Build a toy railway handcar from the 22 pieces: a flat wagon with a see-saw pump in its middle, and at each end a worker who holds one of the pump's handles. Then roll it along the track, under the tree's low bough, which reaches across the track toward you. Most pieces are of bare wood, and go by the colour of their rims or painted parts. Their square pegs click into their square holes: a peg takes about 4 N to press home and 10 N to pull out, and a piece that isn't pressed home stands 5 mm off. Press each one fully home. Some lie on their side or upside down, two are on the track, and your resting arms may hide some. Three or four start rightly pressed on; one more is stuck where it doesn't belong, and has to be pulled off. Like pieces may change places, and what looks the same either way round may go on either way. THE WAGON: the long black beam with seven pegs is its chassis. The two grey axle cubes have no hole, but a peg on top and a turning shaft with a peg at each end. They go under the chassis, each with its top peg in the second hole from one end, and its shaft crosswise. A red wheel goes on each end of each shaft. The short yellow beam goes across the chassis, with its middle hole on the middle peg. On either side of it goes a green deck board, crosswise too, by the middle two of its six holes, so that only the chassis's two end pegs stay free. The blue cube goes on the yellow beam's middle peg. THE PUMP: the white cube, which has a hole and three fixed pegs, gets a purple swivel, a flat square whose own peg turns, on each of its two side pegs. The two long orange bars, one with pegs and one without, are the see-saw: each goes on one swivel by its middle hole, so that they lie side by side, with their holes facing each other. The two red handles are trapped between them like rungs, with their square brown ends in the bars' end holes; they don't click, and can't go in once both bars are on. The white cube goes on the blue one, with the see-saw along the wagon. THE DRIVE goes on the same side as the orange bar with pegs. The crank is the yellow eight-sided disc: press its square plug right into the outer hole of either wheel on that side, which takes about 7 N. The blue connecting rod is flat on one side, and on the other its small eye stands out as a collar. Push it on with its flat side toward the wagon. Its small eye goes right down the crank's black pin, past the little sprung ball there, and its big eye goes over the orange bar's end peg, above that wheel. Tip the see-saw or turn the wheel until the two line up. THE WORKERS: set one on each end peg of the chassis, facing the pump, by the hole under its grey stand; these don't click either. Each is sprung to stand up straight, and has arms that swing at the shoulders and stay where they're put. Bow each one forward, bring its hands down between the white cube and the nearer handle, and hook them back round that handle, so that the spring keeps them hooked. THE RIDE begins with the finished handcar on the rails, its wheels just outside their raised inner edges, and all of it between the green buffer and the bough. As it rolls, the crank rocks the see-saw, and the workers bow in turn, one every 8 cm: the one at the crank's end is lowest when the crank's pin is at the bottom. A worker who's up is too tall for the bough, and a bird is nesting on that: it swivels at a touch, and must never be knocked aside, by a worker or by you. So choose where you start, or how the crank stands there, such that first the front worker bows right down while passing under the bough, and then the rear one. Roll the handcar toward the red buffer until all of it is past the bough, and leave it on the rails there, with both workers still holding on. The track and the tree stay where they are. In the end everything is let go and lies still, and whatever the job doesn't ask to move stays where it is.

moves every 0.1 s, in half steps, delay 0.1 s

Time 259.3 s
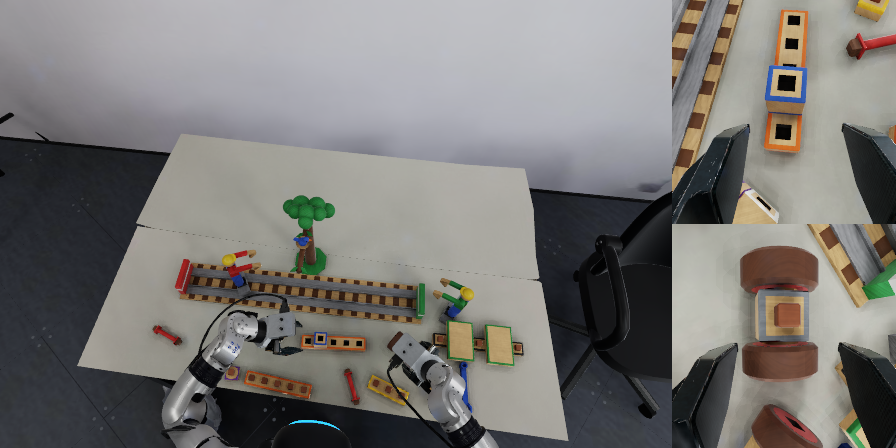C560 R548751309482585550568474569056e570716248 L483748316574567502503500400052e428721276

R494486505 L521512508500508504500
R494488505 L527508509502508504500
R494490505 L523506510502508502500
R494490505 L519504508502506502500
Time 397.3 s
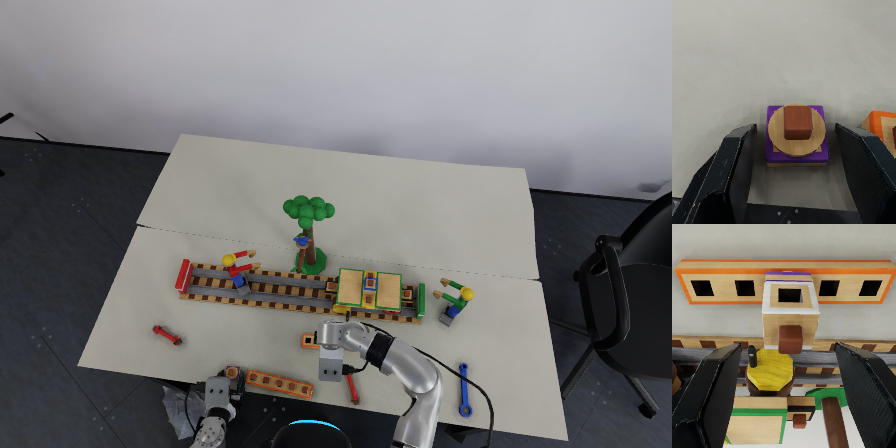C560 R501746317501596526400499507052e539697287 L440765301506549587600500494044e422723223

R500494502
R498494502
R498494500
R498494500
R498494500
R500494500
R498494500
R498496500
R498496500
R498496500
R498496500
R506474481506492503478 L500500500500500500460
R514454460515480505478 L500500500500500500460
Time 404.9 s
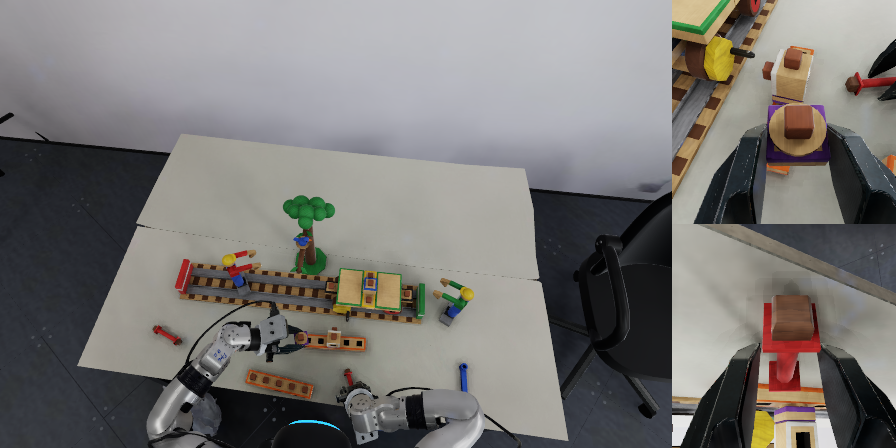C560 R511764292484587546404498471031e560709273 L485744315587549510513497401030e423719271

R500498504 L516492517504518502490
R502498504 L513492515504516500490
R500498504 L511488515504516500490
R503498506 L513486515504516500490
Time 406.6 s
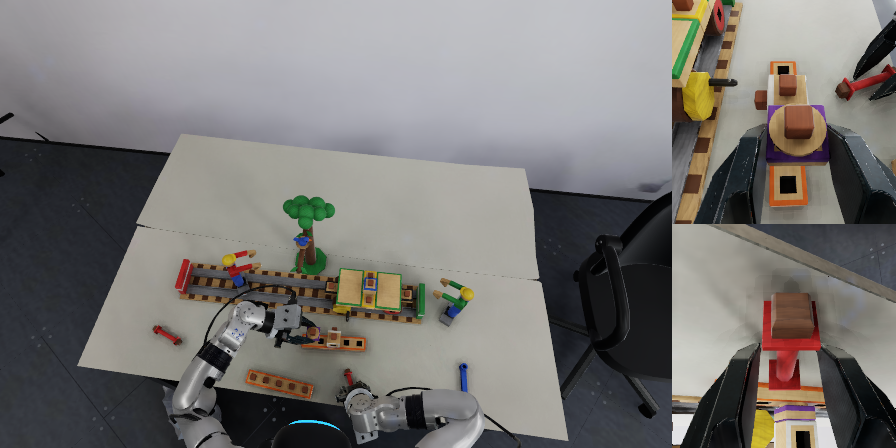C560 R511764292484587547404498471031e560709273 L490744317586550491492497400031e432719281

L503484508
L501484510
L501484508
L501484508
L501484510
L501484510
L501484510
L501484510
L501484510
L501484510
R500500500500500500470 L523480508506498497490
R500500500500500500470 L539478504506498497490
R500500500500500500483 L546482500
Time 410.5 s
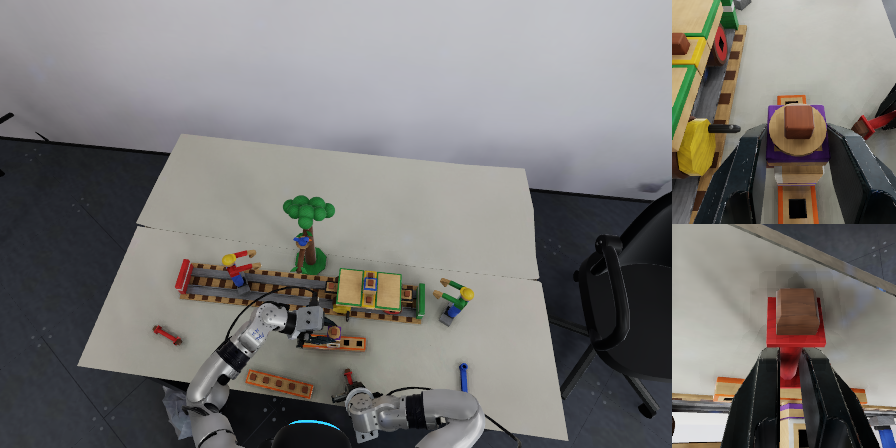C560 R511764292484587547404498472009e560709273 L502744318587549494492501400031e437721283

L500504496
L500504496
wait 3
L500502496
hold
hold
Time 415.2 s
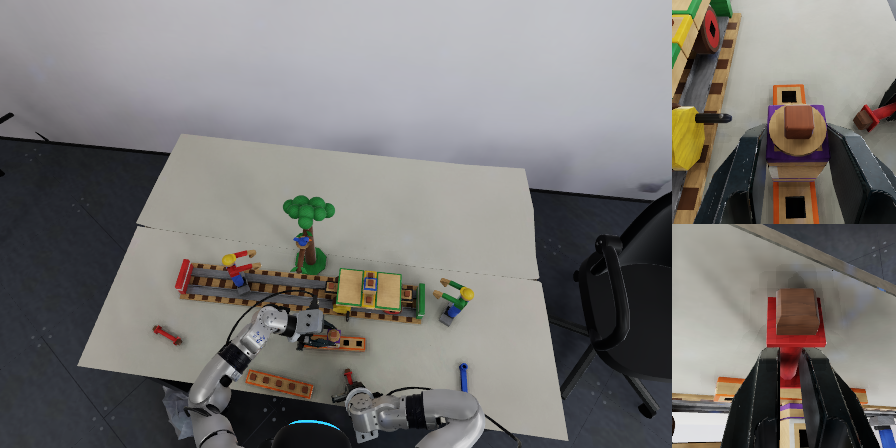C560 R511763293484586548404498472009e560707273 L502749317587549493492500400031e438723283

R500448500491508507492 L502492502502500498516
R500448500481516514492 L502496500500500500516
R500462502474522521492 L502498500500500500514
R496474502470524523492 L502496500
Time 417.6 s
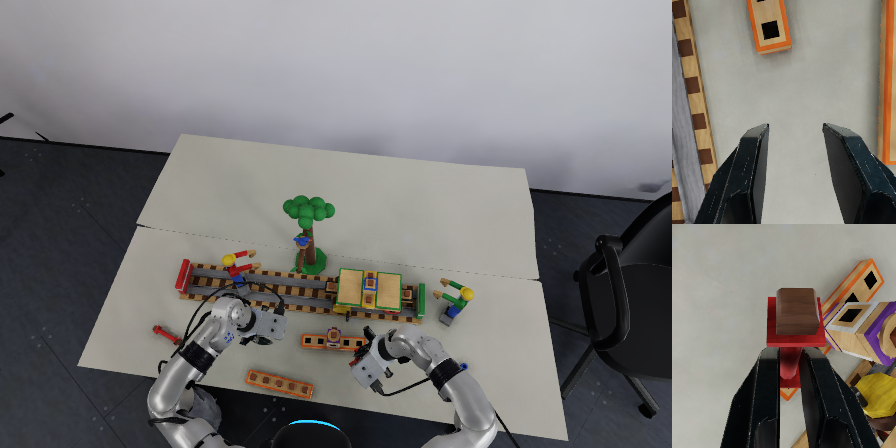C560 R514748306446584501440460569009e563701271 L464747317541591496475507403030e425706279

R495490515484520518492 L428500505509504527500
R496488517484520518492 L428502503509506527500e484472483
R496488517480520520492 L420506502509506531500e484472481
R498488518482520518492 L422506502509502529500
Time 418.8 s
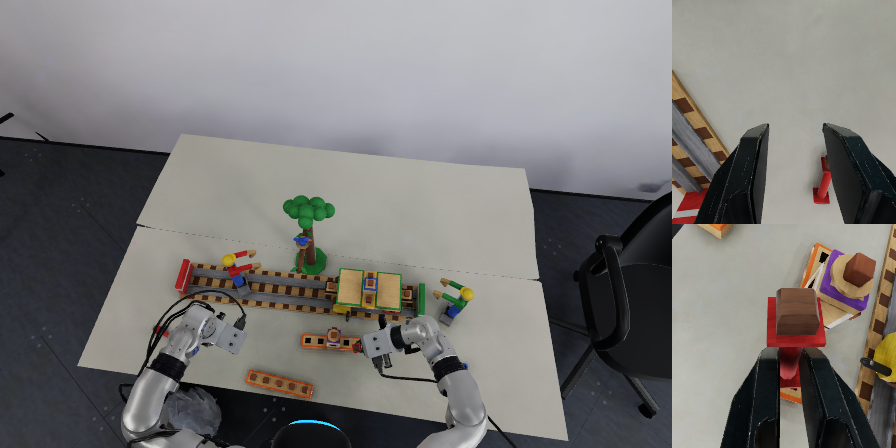C560 R514747312425566499478477595009e561707273 L427749318492599510459506409030e418698270

R498492518482520518492 L420506502507502529500
R500494520482522520492 L418508502509502529500
R500496518484522518492 L420510502509502529500
R500498518484520518492 L418510500509502529500
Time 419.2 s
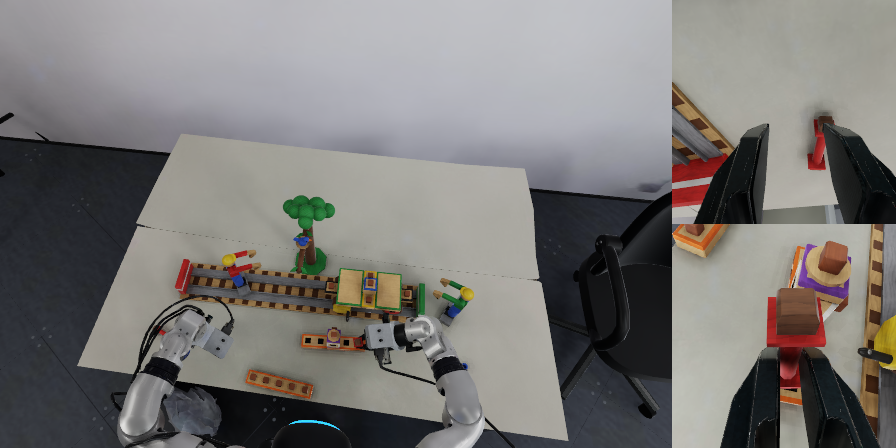C560 R515748314420560500490486599009e560709273 L416751319478596515455504411030e417698269

R499492514491514513492 L446504501506500520500
R497498512493512511492 L452506501506498518500
R499500510493510509492 L456510502504498516500
R499504510493510511492 L454512502504498516500
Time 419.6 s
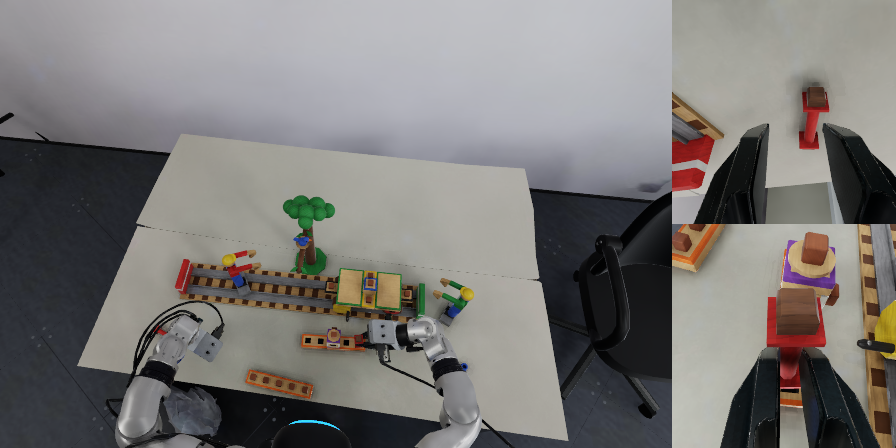C560 R515749316417555503499494600009e559712273 L407754319467592519453501412030e417698267

R499502510495510511492 L462510502503498514500
R499500508495508509492 L468508499503498512500
R499496508497506506492 L470508499503498510500
R499498508497506506492 L470506501503496510500
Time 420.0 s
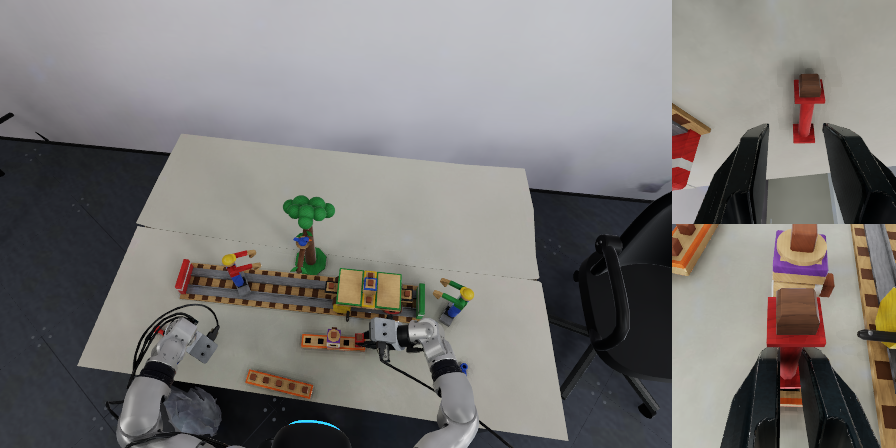C560 R515751317415553504503497600009e558713273 L404755320463590521452500413030e417699268

R499500506497506506492 L470506501503496510500
R499500506497508508492 L472506501503498510500
R499496506499506506492 L476504498503498508500
R497494506501504506492 L482502498501496506500
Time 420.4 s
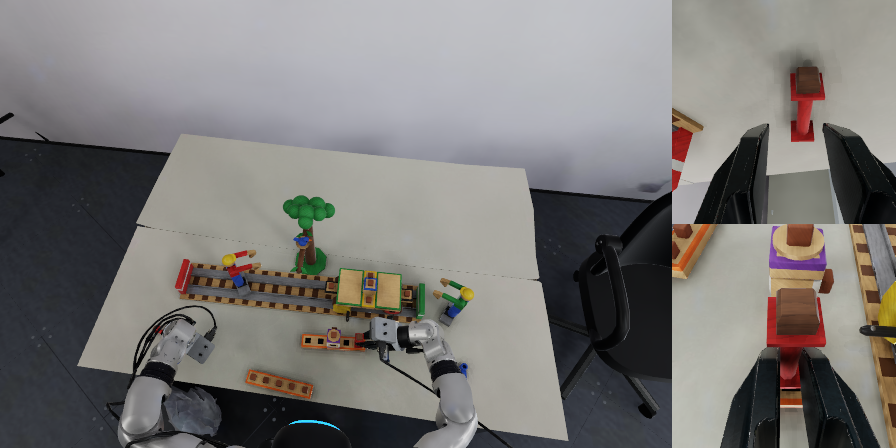C560 R515752317414551505506500600009e558714273 L401757321459588523451500413030e417700268

R497494508 L486498497500496504500
R499492508 L485498495
R499492506 L485496495
R498492504 L485496495
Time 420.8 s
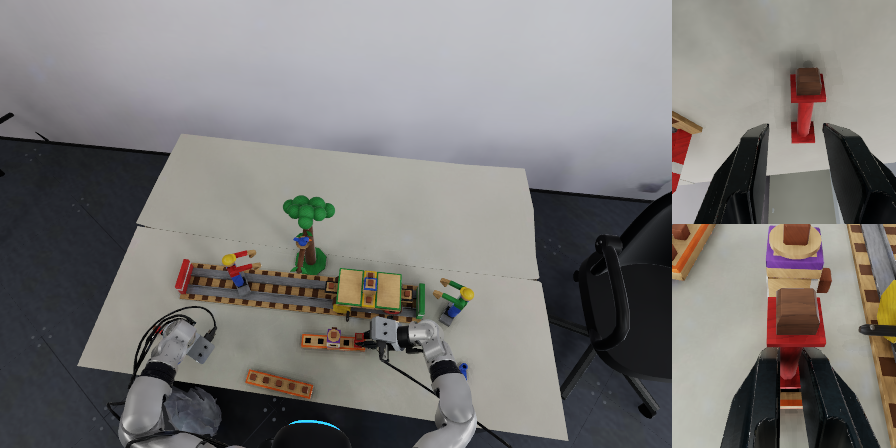C560 R515752317414551506507500600009e558715273 L401757321459588523451500413030e417700268

R498492504 L485496495
R498492504 L483496496500496504500
R501492506 L483496496500496504500
R501492506 L485496495
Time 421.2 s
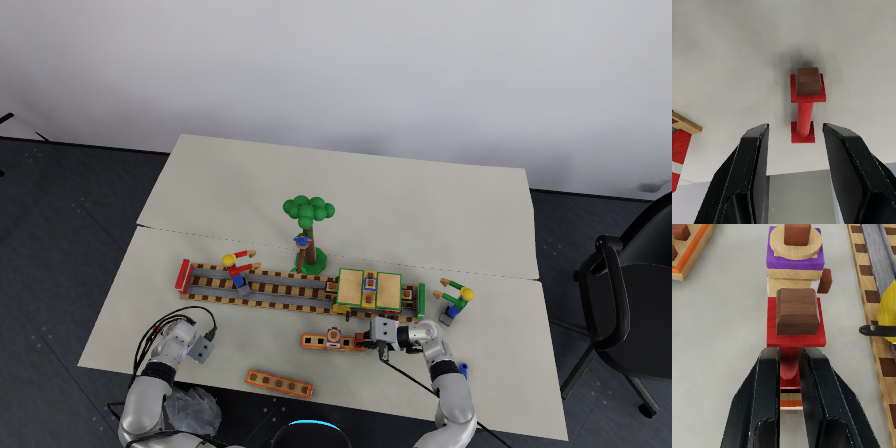C560 R515752317414551505506500600009e558715273 L401757321459588523451500413030e417700268

R500494504 L485496495
R498494502 L485496495
R500496504 L485496495
R502496504 L485496495
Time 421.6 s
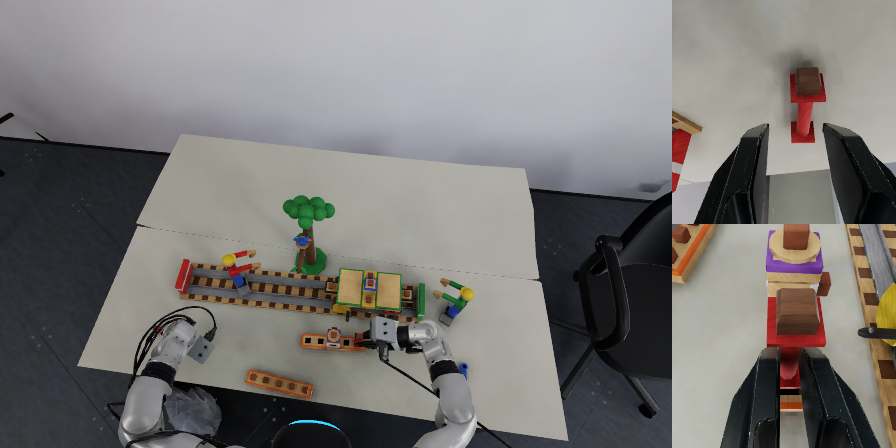C560 R514751317414550505506500600009e558715273 L401757321459588523451500413030e417700268

R502496504 L488496497
R498496502 L490498497
R498496502 L494498499
R500496504 L496500498
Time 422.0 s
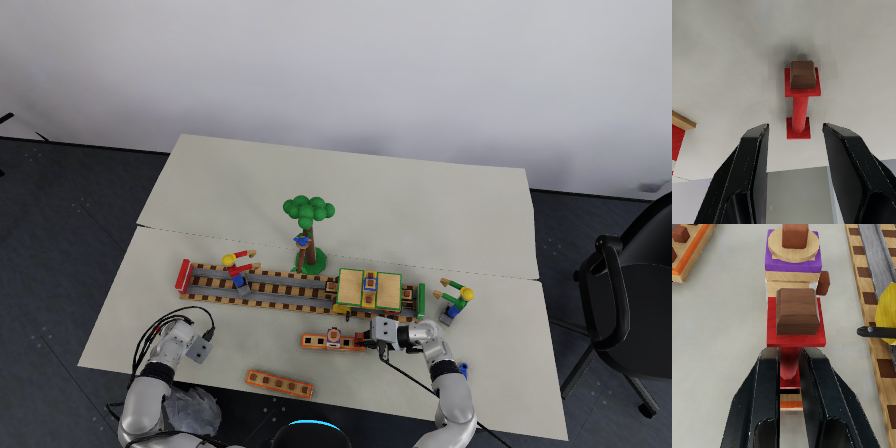C560 R515751317414550506507500600009e558715273 L400757320458588523452499413030e417700268

R500496504 L496500498
R500496504 L496500498
R500496504 L496498498
R500496504
R500496504
R498494502
R498494502
R498496502
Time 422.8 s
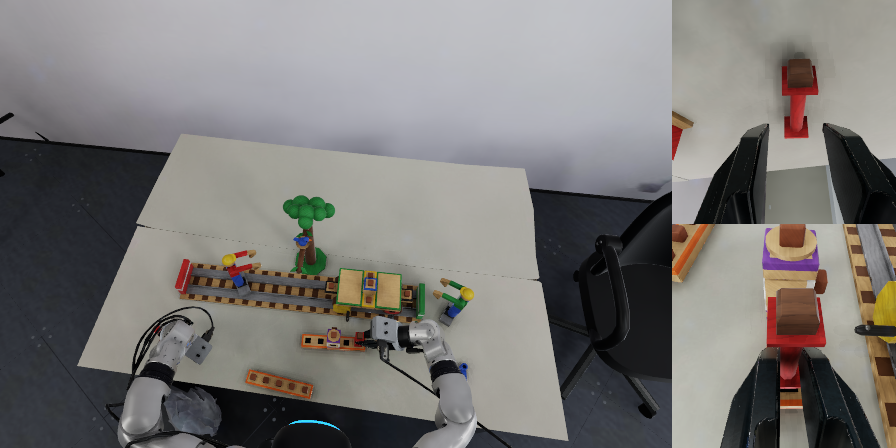C560 R515751317414550506507500600009e558715273 L399757320458588522452499412030e417700268

R500496504
R502496504
R500498502
R500496502
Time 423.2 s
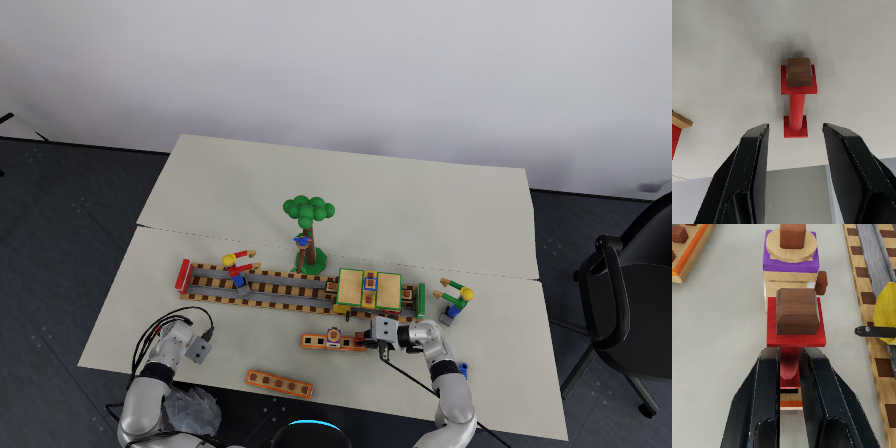C560 R515751317414550506507500600009e558715273 L399757320457588522452499412030e417700268

hold
R502496502 L488512505500498500500
R504494502500504500492 L481520508502496502500
R506494501 L477524508
R504496502 L486516503
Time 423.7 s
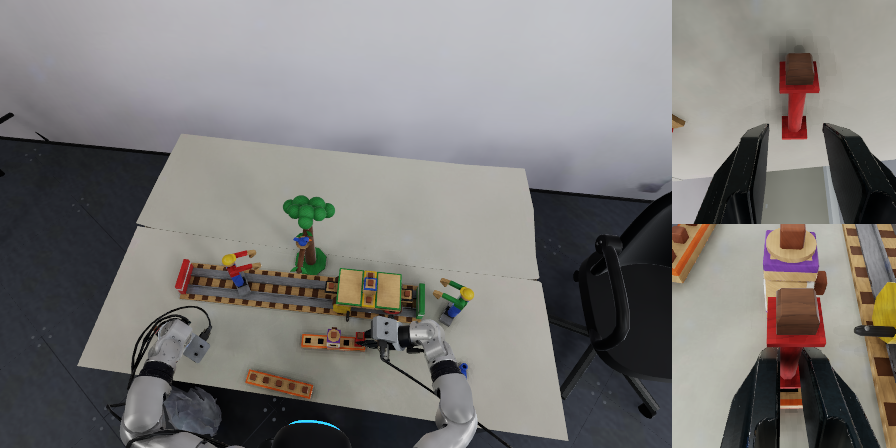C560 R515751317414550507507500600009e558714273 L397758321457587522454500411030e417701269

L492516505
L494518505
L494520505
L494518503
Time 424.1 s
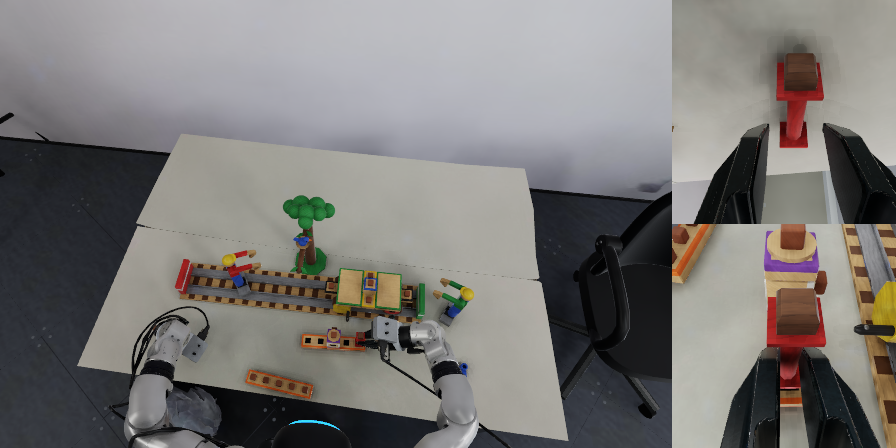C560 R515751317414550507508500600009e559714273 L395761322456587523454500411030e418703270

L494518503
L494518505
L496516504
L498510502
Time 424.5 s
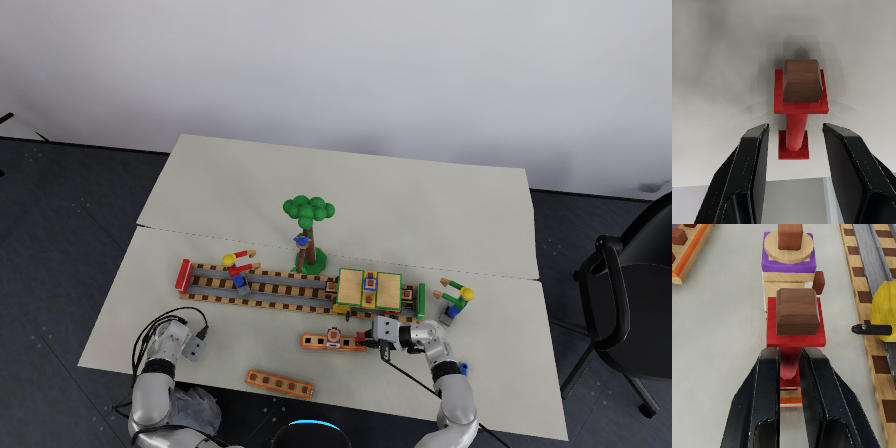C560 R515751317414550507508500600009e559714273 L394764322456587523454500411030e419705271

L502504500
L504504500
L504504502
hold
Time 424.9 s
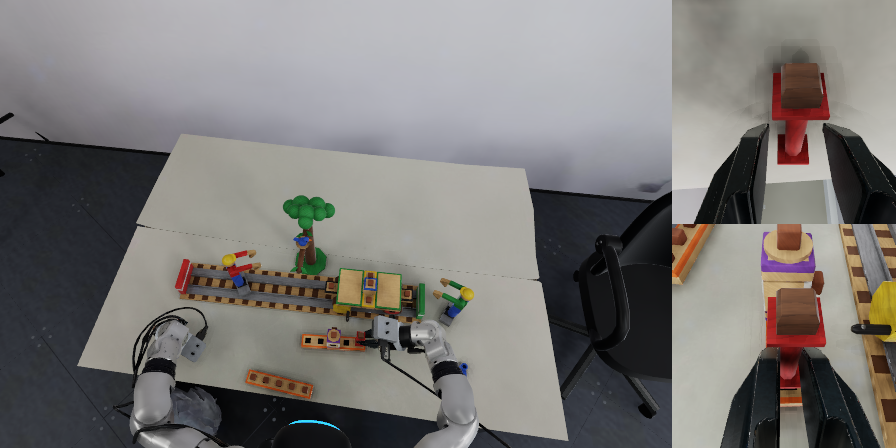C560 R516751317414550508508500600009e559714273 L393764322456587522454500411030e419705272

hold
L504502502
L504502502
L504502502
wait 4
R500504500498500502492
R498508498496500504492
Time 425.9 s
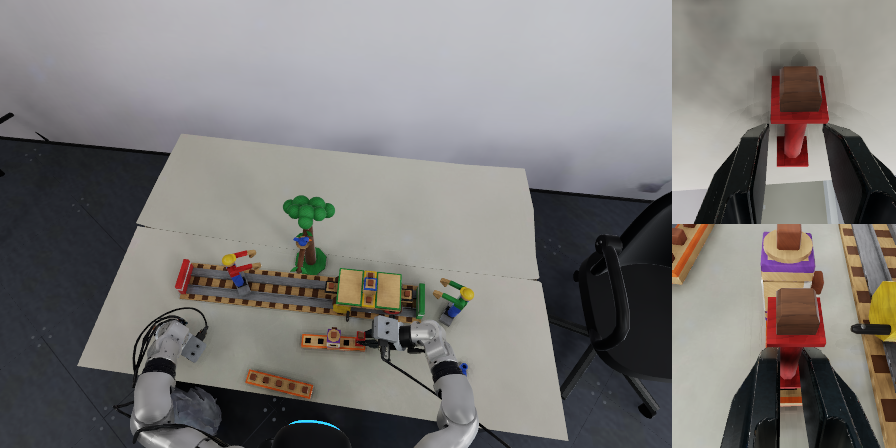C560 R516751318414550508509500600009e558714273 L393765322456587522454499411030e419706272

R498512498
R496510496
R496512498
R496514498
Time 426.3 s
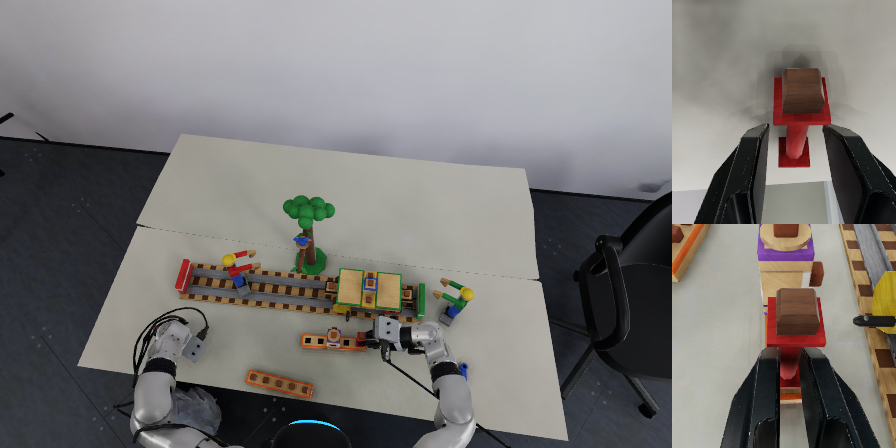C560 R516752318413549508510501600009e558716273 L394765322456587522454500411030e419706272

R496514498
R496512496
R496508496
R496506496
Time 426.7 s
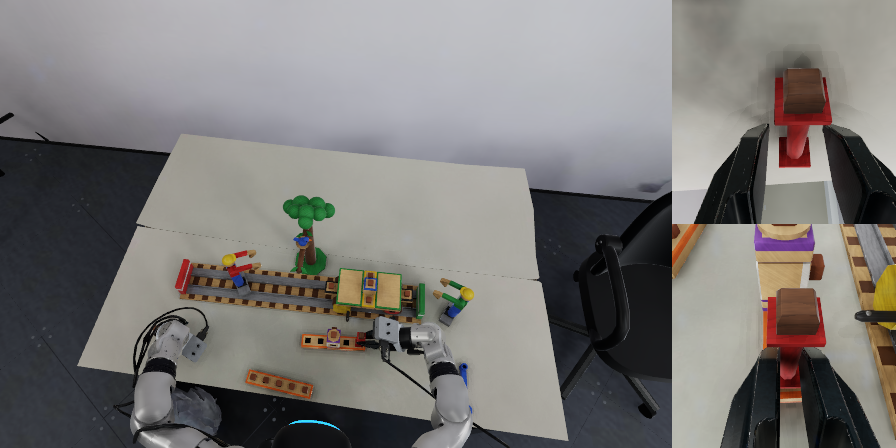C560 R516754318413548508510501599009e557717273 L394765322456587522454500411030e419706272

R496506496
R496504496
R496504496
R495504494
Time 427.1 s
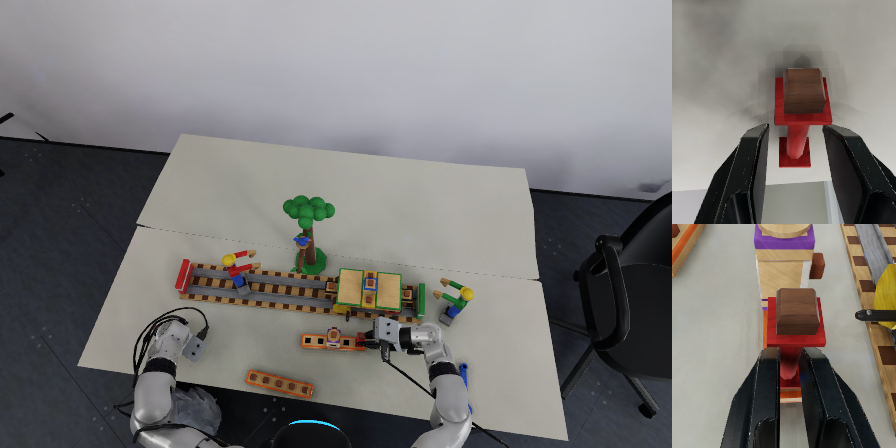C560 R516754318413548508510501599009e556717273 L394765322456587522454500411030e419706272

R496504496
R496504496
R498504496
R496504496
R496504496
R498504496
R496504496
R498502498500498500522 L500500500500498500470
R500500500500500502522 L500500500500498500470
R498500500500500502517 L500500498500498500483
R496500498 L498498498500500500492
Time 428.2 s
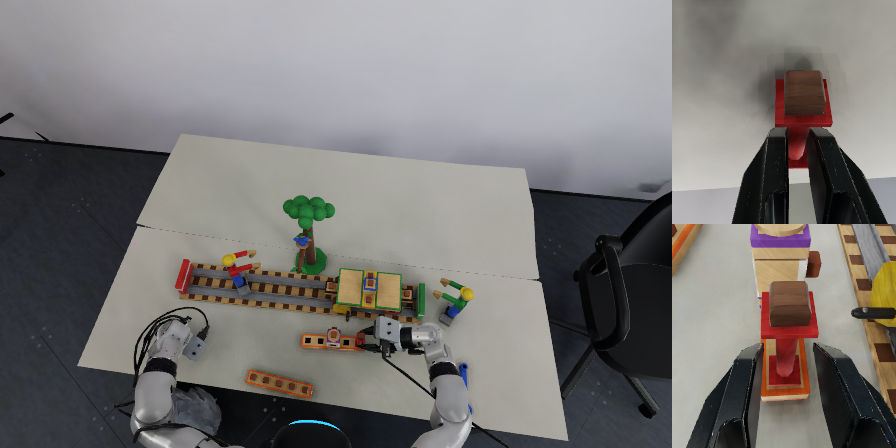C560 R517754318413548509511501599028e556717273 L394765323456587523454500411009e419706272

R494500497 L498498498500500500492
R494500497 L496498498500500500492
R506494495 L496498498
R518488494 L496498496
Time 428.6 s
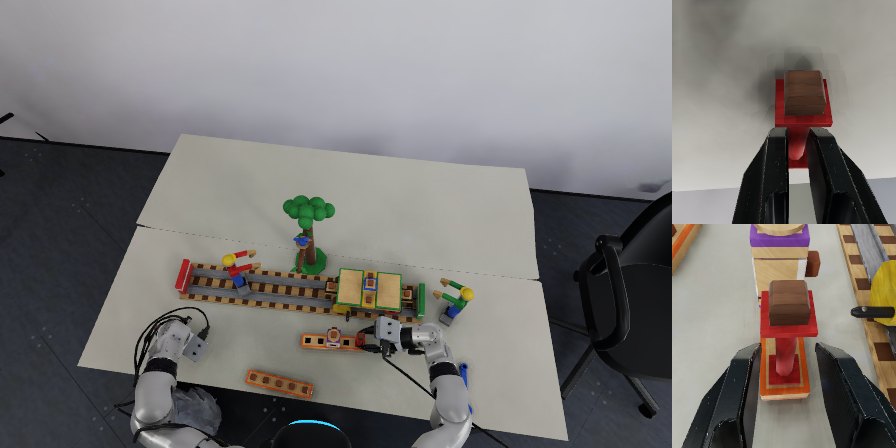C560 R517754318412547509511501599030e557717273 L394765323457587523454500411009e419706272

R524486496 L496498496
R516490496 L496498496
R512492497 L496498496
R512492497 L494498497
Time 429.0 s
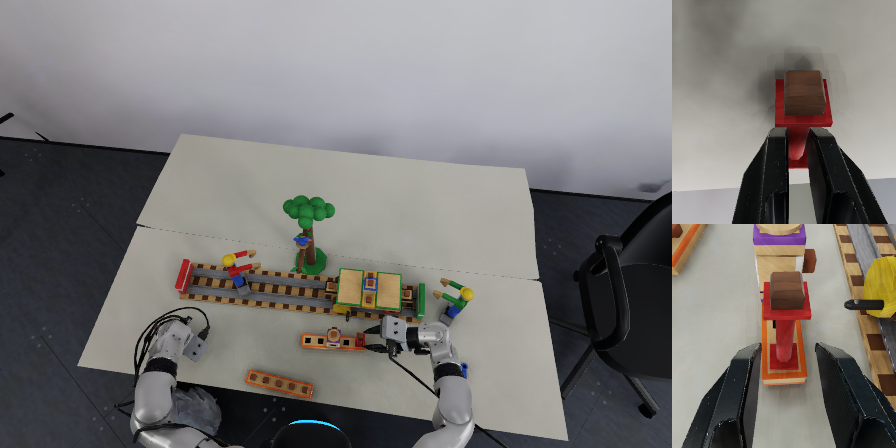C560 R520752318412547509511501599030e557717273 L394765323457587523453500412009e419706272

R514492497 L494500497
R514492497 L496500496
R516490496 L496500496
R514492497 L496500496
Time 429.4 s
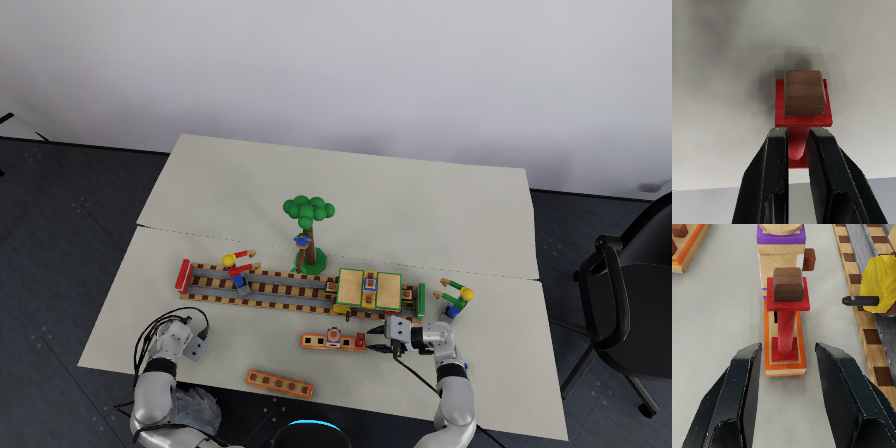C560 R522751317412547509511501599030e558716272 L394765323457587523453500412009e419705272

R508494497 L496500496
L496500496
L496500496
L496500498
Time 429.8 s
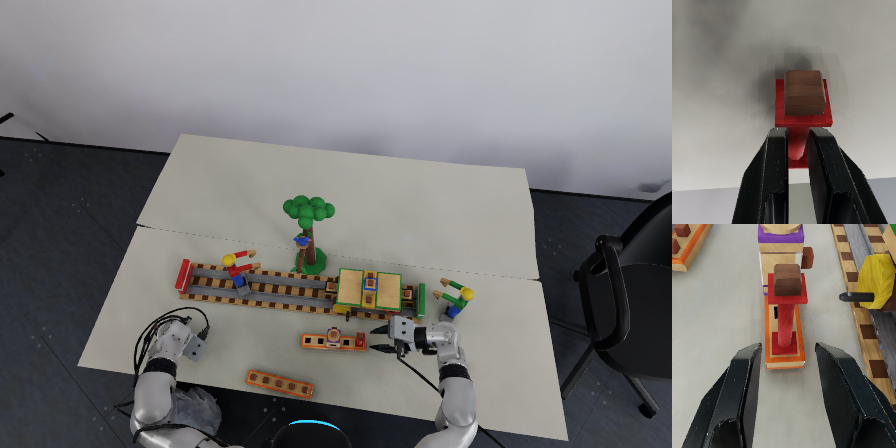C560 R524750317412547509511501599030e559716272 L394765323457587523453500412009e419705272

L496500496
L496500496
L496500498
L496500498
L496500498
hold
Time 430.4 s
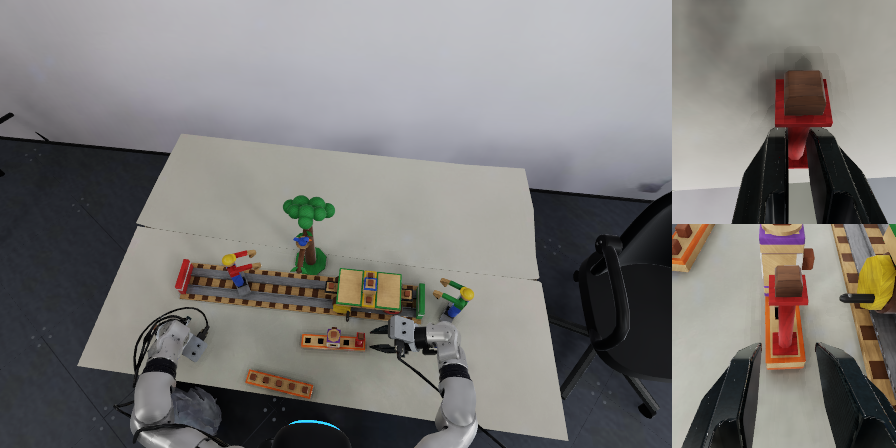C560 R524750317412547509510501599030e559716272 L394765323457587523453500411009e419705271

hold
L500474498
L500450498
L528438497494496484492
L556442499491494469492
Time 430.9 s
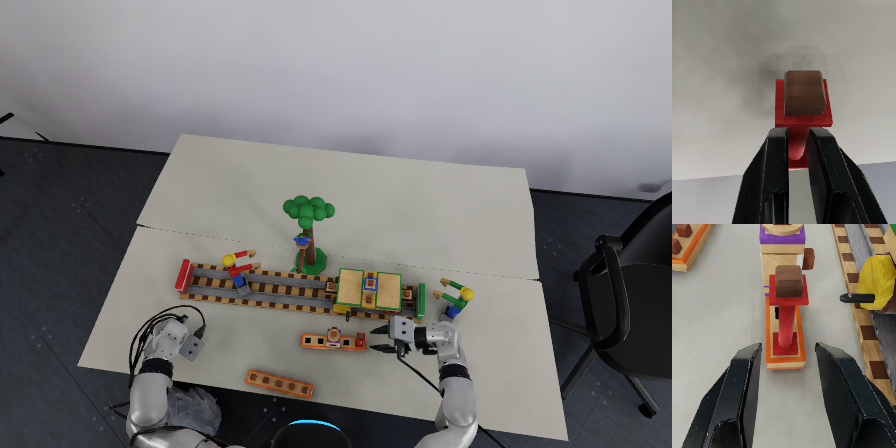C560 R524750317412547509510501599030e559716272 L394758322456587522455500411009e419702271

L576458499490492459492
L580470496490492455492
L584480496490492455492
L590482497490492455492
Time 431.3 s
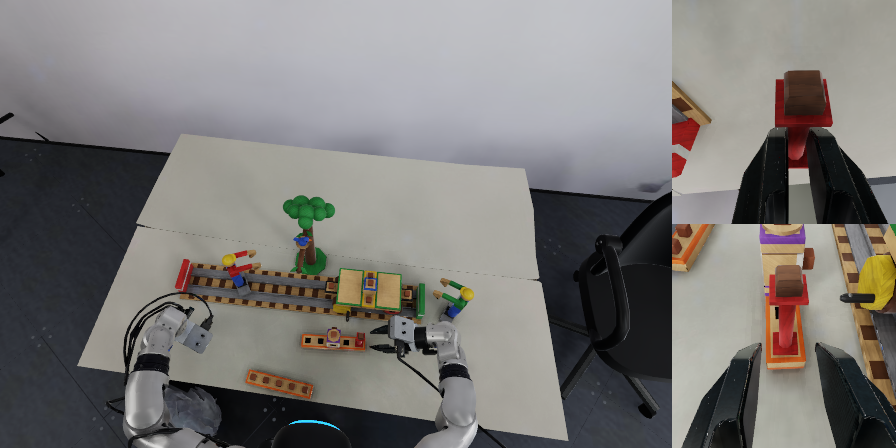C560 R524750317412547509510501599030e559716272 L406752322478596514459504409009e419699271

L594484499490492455492
L597484501489490453492
L568488501495494466492
L566488502495494468492
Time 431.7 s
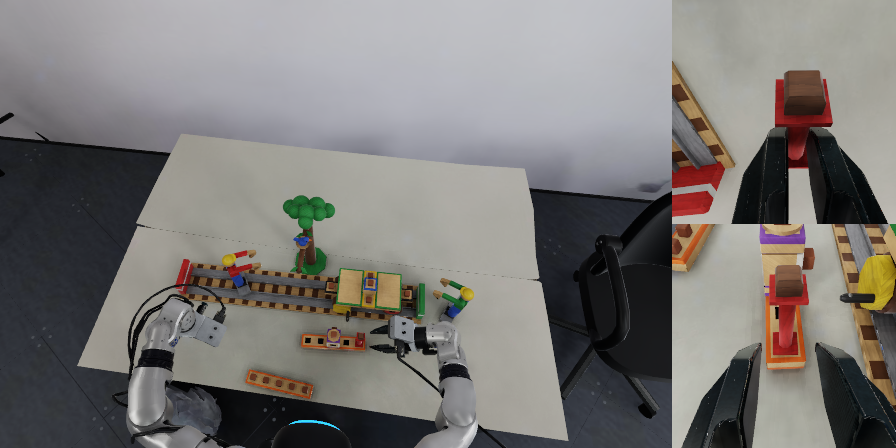C560 R524750317412547509510501599030e559716272 L419750321498600507465506406009e420700273

L574488501495494466492
L564490502495496470492
L570488501495496468492
L578488500493494465492
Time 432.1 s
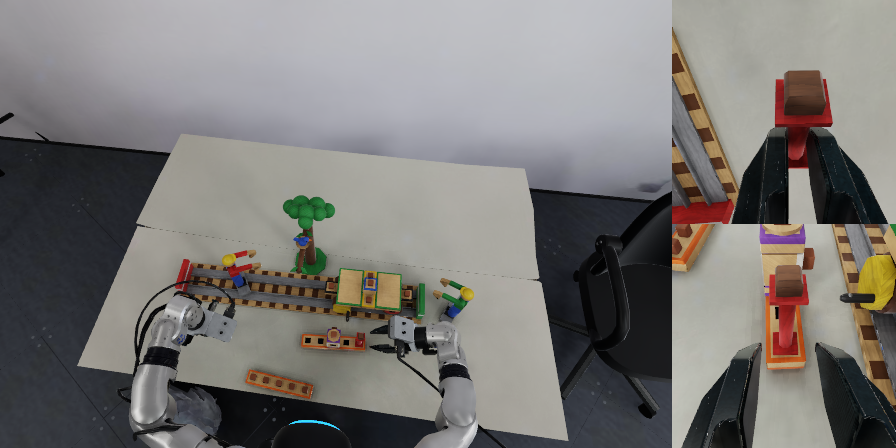C560 R524750317412547509510501599030e559716272 L429749321514599503470507405009e421700274

L568488499495496470492
L572490499493496469492
L578488498493494467492
L568490499493494471492
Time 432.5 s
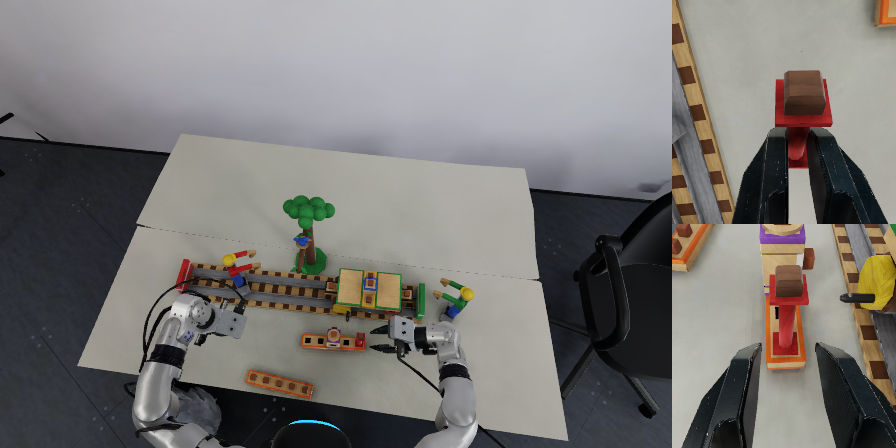C560 R524750317412547509510501599030e559716272 L442748320532595499475507403009e422702275

L572490499493494469492
L582490500493494465492
L572488499495496468492
L574488499495496468492
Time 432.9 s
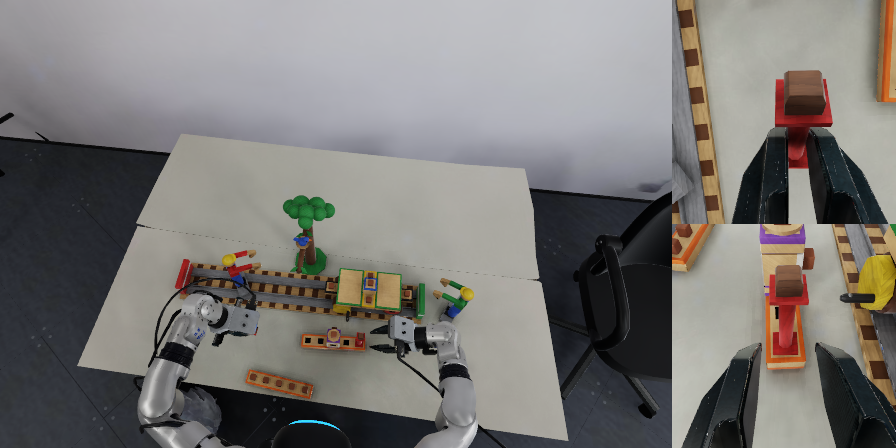C560 R524750317412547509510501599030e559716272 L453747320548588496481506402009e423704277

L580488498495494464492
L572488499495496468492
L574488499495494468492e509506509
L582488500495494464492e513512513
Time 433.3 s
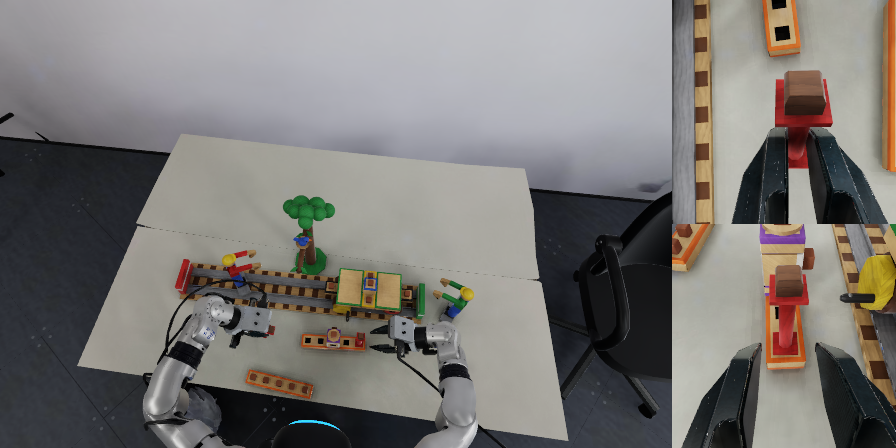C560 R524750317412547509510501599030e559716272 L463747319560580496485506401009e424706278

L572492495493496471492
L568494495493498471492
L562494498493496473492
L564496500495496470492
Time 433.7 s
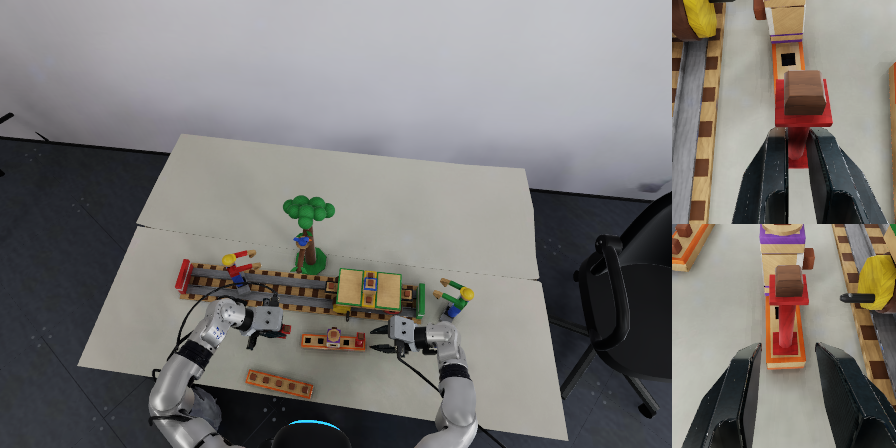C560 R524750317412547509510501599030e559716272 L474747319572569494489503401009e426708279

L547492504498496476492
L536496502498498480492
L530500503498498482492
L526502501498498484492
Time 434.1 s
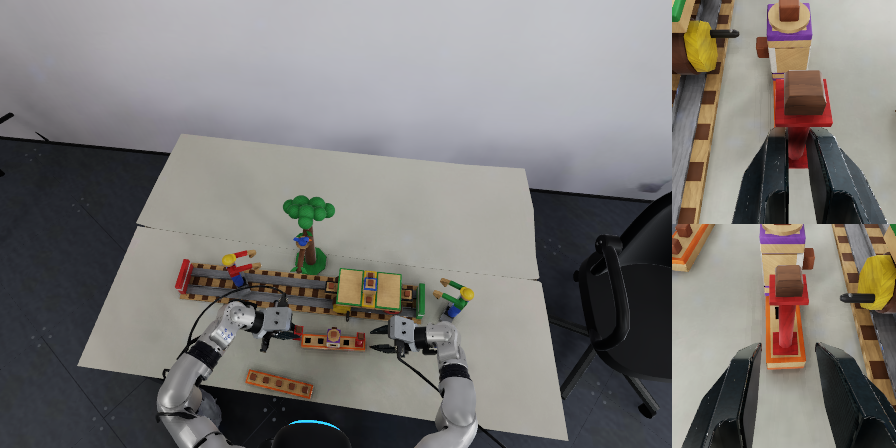C560 R524750317412547509510501599030e559716272 L481748318580560494492501400009e428712280

L522500502500498484492
L522498502501498486492
L522498502501500486492
L522498502501500486492
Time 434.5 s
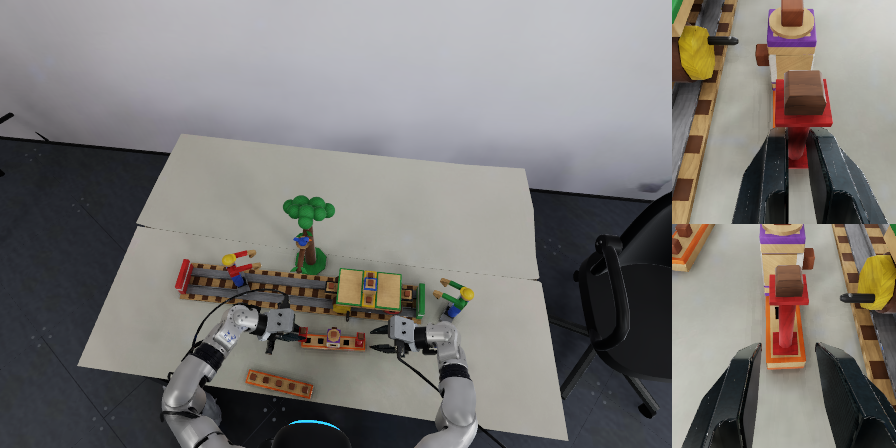C560 R524750317412547509510501599030e559716272 L484751318583555494493500400009e429715280

L520498502499498486492
L514494503501498490492
L510490503501500494492
L508488501
